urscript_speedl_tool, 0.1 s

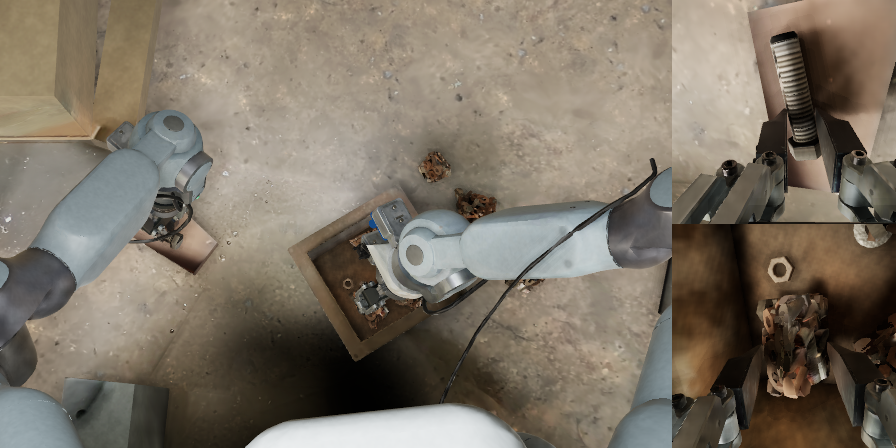R 57 1408 183, -24 96 -12, 85 26 45, 44. L -269 1413 294, -17 97 -18, 61 25 75, 18. Camera 1450, 0 98 21, 100 0 0

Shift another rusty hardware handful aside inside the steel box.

speedl(in_tool([-0.009, -0.001, 0.034, 0.00, 0.00, 0.00]), a=5) # right
rq_move(255) # right
speedl(in_tool([0.000, 0.000, 0.000, 0.00, 0.00, 0.00]), a=5) # left
rq_move(255) # left
